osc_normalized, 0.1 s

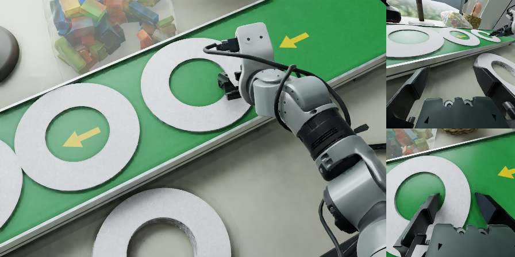R 436 -280 48, 72 -20 -67, -27 -96 0, 66. L 305 164 51, 80 -53 -28, -50 -85 19, 83. Camera 64 26 673, 44 -25 -86, -49 -87 0

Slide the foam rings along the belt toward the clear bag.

[0.014, 0.076, -0.001, -0.004, 0.004, 0.038, -0.61, 0.000, 0.000, 0.000, 0.000, 0.000, 0.000, -1.00]
